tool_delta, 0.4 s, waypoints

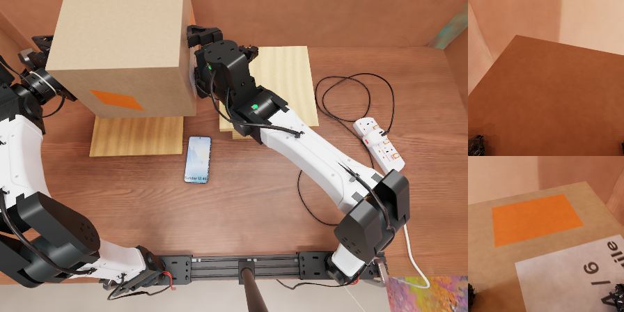R -87 471 413, -51 27 82, 3 96 -29, 93. L -346 483 406, 47 25 85, -3 -95 30, 93. Camera 784, 0 95 32, 100 0 0

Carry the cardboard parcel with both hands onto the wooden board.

R433506539505499498500 L527485483496482503500
